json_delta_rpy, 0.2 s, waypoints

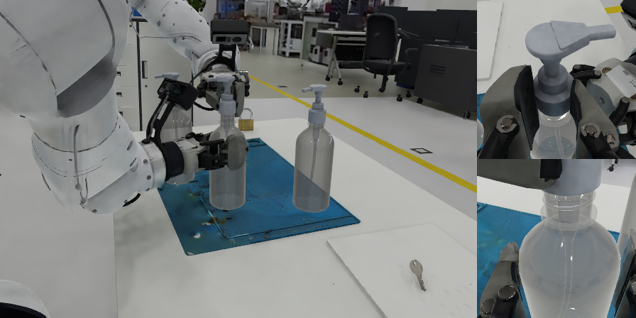R 434 -54 117, 93 37 1, 37 -93 0, 70. L 431 -50 188, -18 -97 -16, -98 17 3, 29. Camera 234 -711 355, 29 89 -36, 95 -31 0

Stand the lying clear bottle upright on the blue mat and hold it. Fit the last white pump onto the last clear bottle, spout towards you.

{"right": {"position": {"x": 0.0, "y": 0.1, "z": 0.0}, "rotation": {"roll": 0.0, "pitch": 0.1, "yaw": -0.1}, "grip": 0.24}, "left": {"position": {"x": 0.4, "y": 0.9, "z": -0.9}, "rotation": {"roll": 0.4, "pitch": 0.0, "yaw": -0.5}, "grip": 0.00}}
